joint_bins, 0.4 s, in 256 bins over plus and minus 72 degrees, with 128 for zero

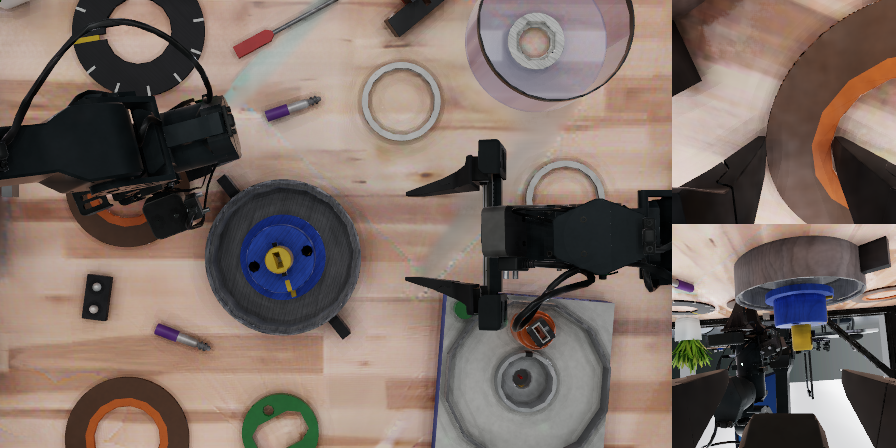R joints 1 82 21 41 0 4, -7 -79 129, -2 94 -35, -100 1 7, 80. L joints 14 97 50 -41 0 84, 69 198 12, 1 0 -100, -35 94 -1, 35. Camera 4 6 856, 0 0 -100, 1 -100 0

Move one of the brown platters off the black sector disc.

128 128 128 128 128 128 255 128 128 128 128 128 128 154
